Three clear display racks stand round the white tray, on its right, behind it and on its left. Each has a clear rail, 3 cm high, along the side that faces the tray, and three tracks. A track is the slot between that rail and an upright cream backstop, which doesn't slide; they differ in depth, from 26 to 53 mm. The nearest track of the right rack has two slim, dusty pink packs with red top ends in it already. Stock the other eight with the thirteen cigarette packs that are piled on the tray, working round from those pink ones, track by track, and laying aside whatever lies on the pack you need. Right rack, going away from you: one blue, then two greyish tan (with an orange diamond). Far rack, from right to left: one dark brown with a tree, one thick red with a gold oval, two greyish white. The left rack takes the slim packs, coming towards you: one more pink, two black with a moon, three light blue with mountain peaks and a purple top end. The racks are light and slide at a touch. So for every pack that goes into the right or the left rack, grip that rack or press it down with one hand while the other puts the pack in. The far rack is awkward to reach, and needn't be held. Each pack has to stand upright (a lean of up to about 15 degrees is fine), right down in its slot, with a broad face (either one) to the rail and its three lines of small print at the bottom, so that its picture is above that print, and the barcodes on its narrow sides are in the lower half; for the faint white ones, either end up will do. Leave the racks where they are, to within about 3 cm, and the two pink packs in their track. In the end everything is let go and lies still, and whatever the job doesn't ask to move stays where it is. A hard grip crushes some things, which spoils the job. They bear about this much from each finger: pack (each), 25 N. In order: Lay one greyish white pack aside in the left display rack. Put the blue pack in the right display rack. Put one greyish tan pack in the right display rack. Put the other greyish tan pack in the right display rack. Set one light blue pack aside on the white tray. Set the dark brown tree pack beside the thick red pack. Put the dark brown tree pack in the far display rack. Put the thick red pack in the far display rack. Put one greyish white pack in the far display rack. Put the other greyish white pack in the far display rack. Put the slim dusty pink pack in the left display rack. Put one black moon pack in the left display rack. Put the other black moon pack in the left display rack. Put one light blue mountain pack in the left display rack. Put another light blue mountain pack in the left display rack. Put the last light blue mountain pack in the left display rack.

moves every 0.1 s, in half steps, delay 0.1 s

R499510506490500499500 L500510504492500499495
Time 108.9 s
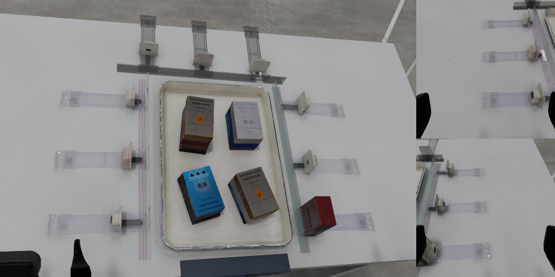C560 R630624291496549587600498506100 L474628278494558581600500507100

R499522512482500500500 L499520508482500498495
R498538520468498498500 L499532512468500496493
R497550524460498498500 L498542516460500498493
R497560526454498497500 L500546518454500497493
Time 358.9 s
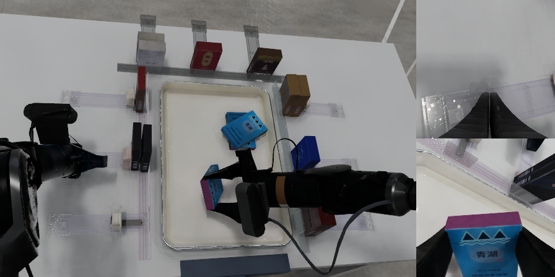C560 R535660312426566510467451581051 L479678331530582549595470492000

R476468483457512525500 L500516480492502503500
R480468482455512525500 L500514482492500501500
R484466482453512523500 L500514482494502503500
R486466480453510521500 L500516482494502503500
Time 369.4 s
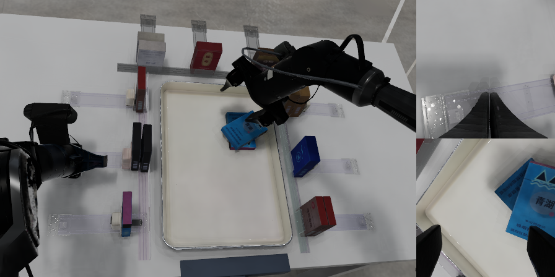C560 R554661354472593524570537439072 L479678331530582548595469492000

R543522493470520495500 L500516480494502503500
R539520492472518495500 L500516480494502503500
R537520492472518495500 L502516480494502503500
R535518492476516495500 L502514480492502503500
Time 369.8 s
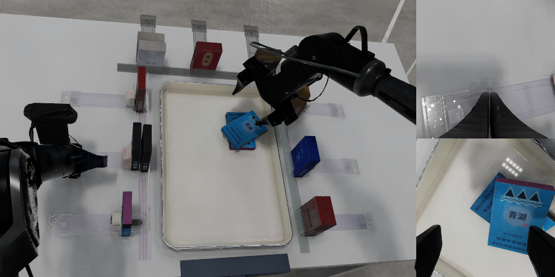C560 R560664354476596514565526428072 L479678331530582549595470492000

R527518491480512496500 L500514482492502503500
R519516492482510496500 L498514482492500501500
R517516492482508496500 L498516482494500503500
R515516492482508496500 L500516482494502503500
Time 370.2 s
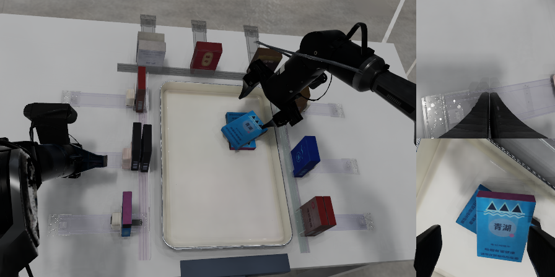C560 R564666354480598507562518424072 L479678331530582548595469493000

R517516490484508496500 L502514482494502503500
R517516490484508496500 L500516480494502503500
R513512491486508498500 L500516480494502503500
R509508493490506499500 L500516482494502503500
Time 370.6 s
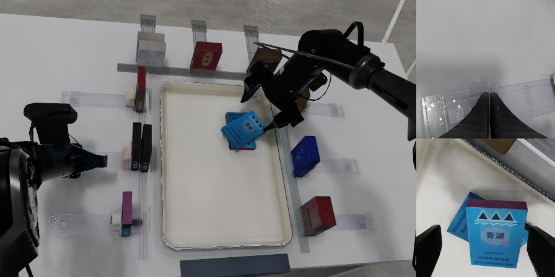C560 R566668353482598502561513422072 L479678331530582548595469492000

R507504493492506499500 L500516482494502503500
R505502492494504499500 L500516480492502503500
R505500492494504499500 L500516480492500503500
R505500492494504499500 L500514482494500501500
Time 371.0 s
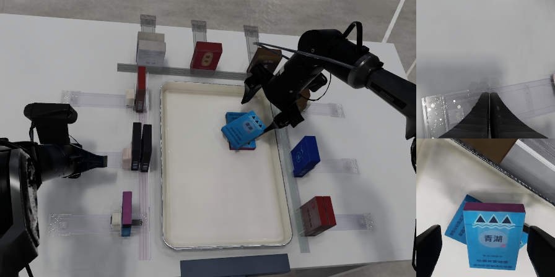C560 R566669353482598500560511421072 L479678331530582548595470492000

R505500494494504499500 L498514482494500501500
R502500498 L498516482494500503500
R502500500 L502516480494502503500
L502516480492502503500
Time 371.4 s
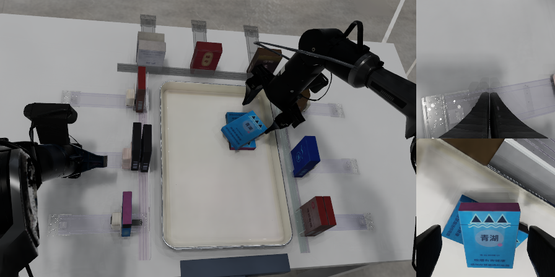C560 R566669352482598498559509420072 L479678331530582549595470492000

L500516482492502503500
L498514482492500503500
L498516480494500503500
L498516480494500503500
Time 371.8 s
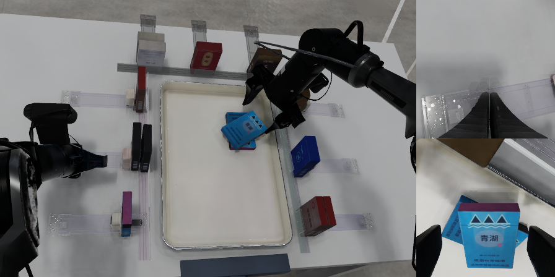C560 R566669352483598498559509420072 L479678331530582548595469493000

L498514482494502503500
L500516482492502503500
L500516480492502503500
R498518496496500500500 L500516480494502503500
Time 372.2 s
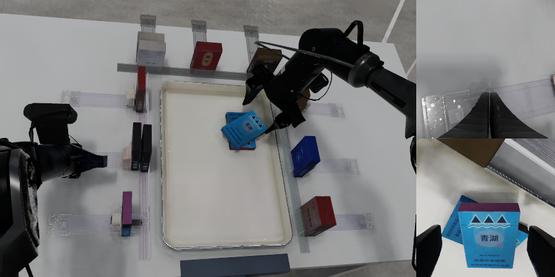C560 R566669352483598498559509420072 L479678331530582549595469493000

R499534492492498497500 L500516480494502503500
R497540492490498497500 L500514482494502503500
R496536496494498497500 L500516480492502503500
R496520498 L500516480492500503500
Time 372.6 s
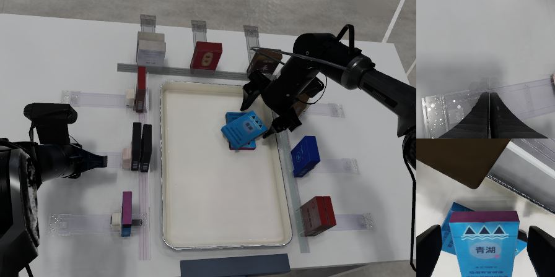C560 R567674351484599494559504419072 L479678331530582549595470492000

R496508500 L500514482494500501500
R496500500502498500495 L500514482494500503500
R496500502502498500495 L500514482494502503500
R498500502502498500493 L500516480492502503500
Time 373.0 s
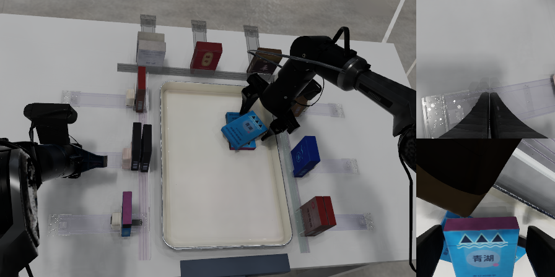C560 R567675351485599492559503419069 L479678331530582549595470492000

R498500502502498500493 L498516480492500503500
R500500502500498500493 L500514482494500503500
R500500500500498500493 L498514482494500503500
R500500500500500500493 L498516482494500503500
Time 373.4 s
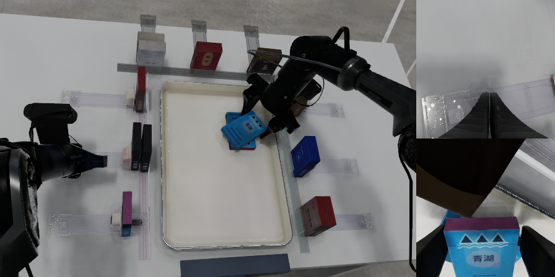C560 R567675351485599492559503419059 L479678331530582549595469492000

R500500500500500500493 L498516480492502503500
R500500500500500500493 L500516480492502503500
R500500500500500500495 L500514482494500503500
L500514482494502503500
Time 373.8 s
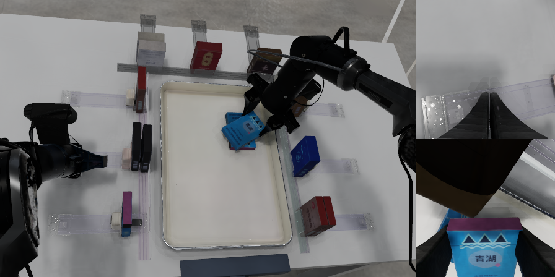C560 R567675351484599493559503419051 L479678331530582549595469492000

L498516482494502503500
L498516482494502503500
R500480500506500501495 L500514482494502503500
R500460502512500503506 L500516480492502503500
R501450506522494502500 L500516480492502503500
R499448510532488502500 L500514482494500501500
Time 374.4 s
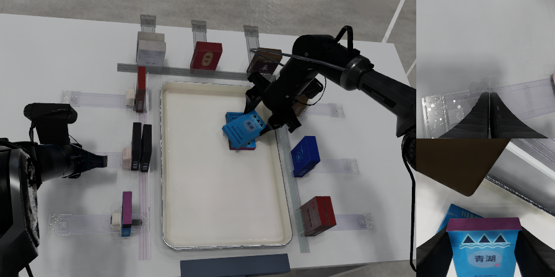C560 R567673351483598495559506420050 L479678331530582548595469492000

R500458514538480498500 L500514482494500503500
R500468516543474497500 L500516482494502503500
R498474516543470495500 L500516480492502503500
R496476518543470495500 L500516480494502503500
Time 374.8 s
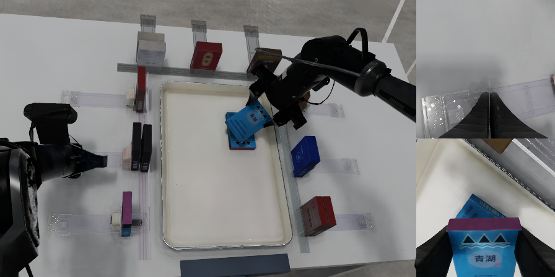C560 R567667354483598513567521429050 L479678331530582548595469492000

R492476517543468495500 L500514480494502503500
R490476517543468495500 L500514482494502503500
R484476514541466495500 L500516480492500501500
R482474514541464497500 L500516480492500501500
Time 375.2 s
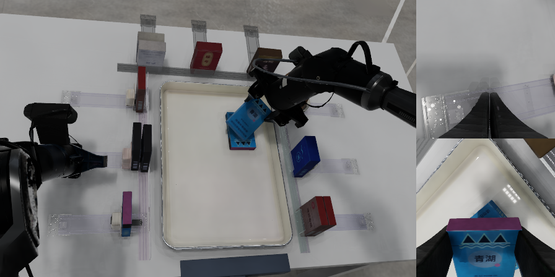C560 R566665357481593531578533447050 L479678331530582548595470492000

R479474512541464497500 L500514482494500503500
R475474509541464497500 L500514482494502503500
R471474505539462496500 L500516482494502503500
R468474502539462496500 L500516480492500501500
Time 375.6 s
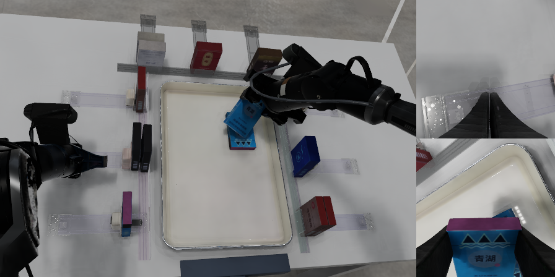C560 R563663359476586545587540470050 L479678331530582548595470492000

R464474498536460498500 L500514480492502503500
R460474496536460498500 L502516480492502503500
R459474489536458500500 L500516482494500503500
R457472485536458500500 L500516482494502503500
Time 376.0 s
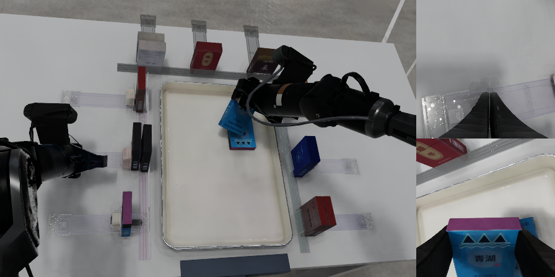C560 R558661360466578553591542496050 L479678331530582548595469492000

R454472481536458500500 L498516480494502503500
R452472477534458502500 L500514482494502503500
R451474470534456502500 L500516482494502503500
R451476466532456504500 L500516480492502503500
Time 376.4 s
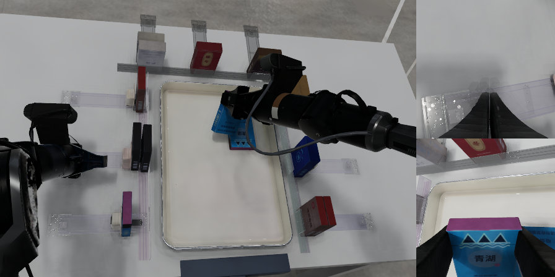C560 R551659358454568557589540523050 L479678331530582548595470492000

R450476460532456504500 L500516480492502503500
R449476456532456504500 L500514482494500503500
R449476450532454504500 L500514482494500503500
R450476446532454506500 L498516482494500503500
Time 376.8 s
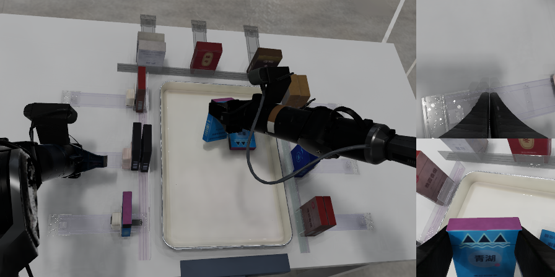C560 R543657353440559554580536549050 L479678331530582548595469492000

R452478442530454505500 L498516482494500503500
R455478437529454507500 L498516480494502503500
R457478433527454507500 L498514480492502503500
R458478429527452509500 L500514482492502503500
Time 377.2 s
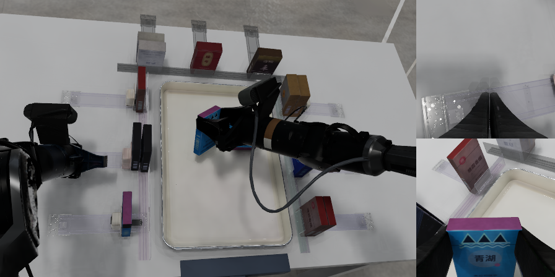C560 R536656345427551546564529571050 L479678331530582549595470492000

R460480423527452509500 L500516482492500501500
R465480420527452509500 L500516482494502503500
R467482414525452511500 L500516480494502503500
R472482412525454511500 L502514480494502503500
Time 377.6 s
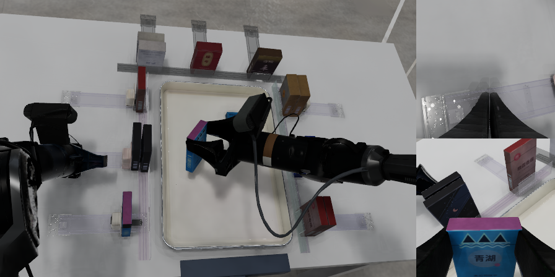C560 R529654334415543532544521588050 L479678331530582548595469492000

R476482409525454513500 L500516480494502503500
R478484407523454515500 L500516482494502503500
R484484410521456514500 L500516480494500503500
R489486418519460514500 L500514480492500501500
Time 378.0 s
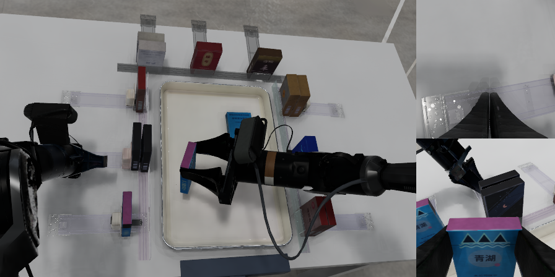C560 R525652321407535515520512597050 L479678331530582548595470492000

R494490429515466512500 L500516480492500501500
R497492451509478507500 L500516480492500503500
R499496458507482507500 L500514482494502503500
R500496462505482507500 L500514482494502503500
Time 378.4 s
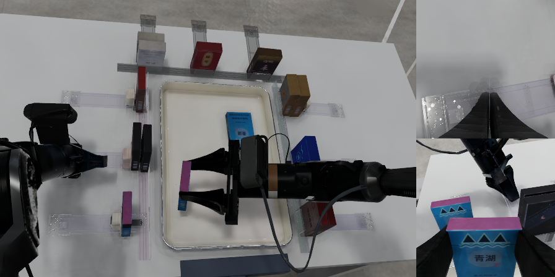C560 R523650312404529502504505600050 L479678331530582549595469492000

R500496462505482507500 L500514482494502503500
R500498464503484506500 L500516482494502503500
R502498468504486504500 L500516482494500503500
R501498470504488504500 L500514482494502503500
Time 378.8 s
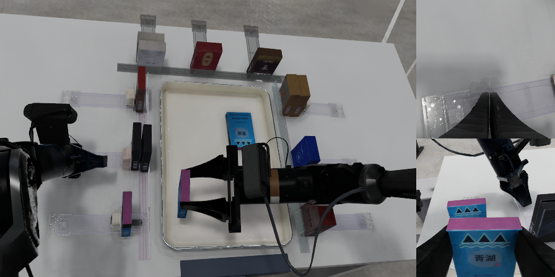C560 R523649308404526496496502600050 L479678331530582549595469492000

R501498470504488504500 L500516480492502503500
R501498470504488504500 L498516480492500503500
R501498476502490504500 L498514482492500501500
R502500482500492502500 L498514482494500503500
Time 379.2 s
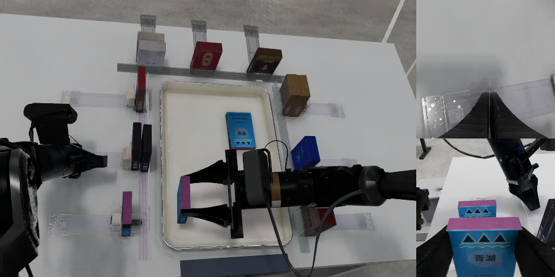C560 R522649305403525492492499600050 L479678331530582549595469492000

R502502486 L500516482494502503500
R501500488 L500516482494502503500
R501500490 L500516480494502503500
R501500490 L500516480492502503500
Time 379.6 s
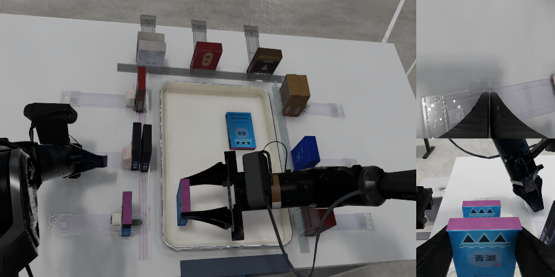C560 R522649304404525490490499599050 L479678331530582548595470492000

R501500492 L500516480492502503500
R501500494 L500514482494502503500
R500500496 L500514482494502503500
L500516482494502503500
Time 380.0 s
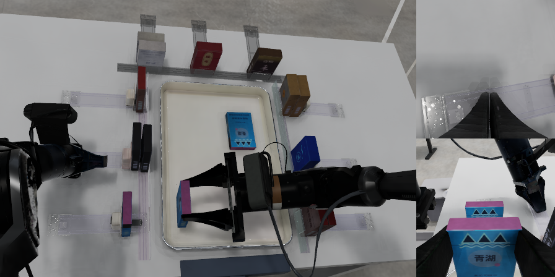C560 R522649303404524489489499599050 L479678331530582548595469492000

L500514482494500501500
L500514480494502503500
L502516480492502503500
L500516480492502503500
R482500498499500506500 L500514482494502503500
R466500498499500510500 L500514482494500503500
R446498498500500516500 L500514482494502503500
